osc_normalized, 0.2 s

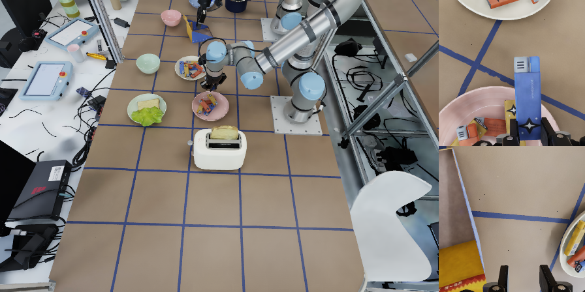R 554 -162 142, 26 33 -91, -23 93 28, 33. L 455 291 102, 3 -29 -96, -88 -46 11, 25. Camera 456 1138 999, -4 -49 -87, -100 -1 5

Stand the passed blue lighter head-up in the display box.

[-0.018, 0.072, 0.009, 0.041, 0.004, -0.019, 0.23, 0.014, -0.053, 0.009, -0.033, -0.016, -0.039, 1.00]
